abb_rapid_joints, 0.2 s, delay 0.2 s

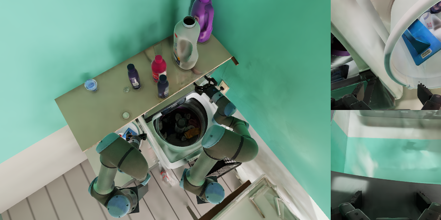R joints 57 -60 114 -208 -35 -22, 712 -311 620, 87 42 -26, -43 90 0, 88. L joints 47 -54 152 -220 -68 -32, 459 168 350, 61 -5 -79, 6 100 -2, 88. Camera 146 -8 1750, 32 -4 -95, -12 -99 0
T_ROB_R: MoveAbsJ [57.3,-60.4,114.5,-207.6,-35.2,-22.1], vmax, fine, tool0;
T_ROB_R: g_MoveTo 87.6;
T_ROB_L: MoveAbsJ [47.2,-54.0,152.0,-220.4,-68.2,-32.3], vmax, fine, tool0;
T_ROB_L: g_MoveTo 87.6;

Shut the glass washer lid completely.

T_ROB_L: MoveAbsJ [51.1,-54.5,148.9,-210.7,-68.6,-43.0], vmax, fine, tool0;
